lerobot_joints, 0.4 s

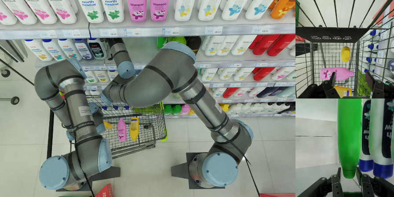R joints -39 -144 -90 53 58 180, 715 154 194, 94 34 -1, -34 94 -1, 39. L joints -69 -179 -118 31 91 -76, 381 316 -434, 5 4 -100, 99 12 6, 72. Camera -4 -48 948, 37 1 -93, -2 -100 -1
{"right_j1.pos": -38.6, "right_j2.pos": -144.2, "right_j3.pos": -89.8, "right_j4.pos": 53.4, "right_j5.pos": 58.5, "right_j6.pos": 179.6, "right_grip.pos": 45, "left_j1.pos": -68.6, "left_j2.pos": -179.2, "left_j3.pos": -118.4, "left_j4.pos": 31.2, "left_j5.pos": 90.6, "left_j6.pos": -76.1, "left_grip.pos": 83}

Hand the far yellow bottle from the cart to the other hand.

{"right_j1.pos": -36.8, "right_j2.pos": -142.1, "right_j3.pos": -95.2, "right_j4.pos": 56.6, "right_j5.pos": 56.7, "right_j6.pos": 179.6, "right_grip.pos": 44, "left_j1.pos": -69.5, "left_j2.pos": -180.8, "left_j3.pos": -115.8, "left_j4.pos": 29.7, "left_j5.pos": 95.7, "left_j6.pos": -74.4, "left_grip.pos": 83}
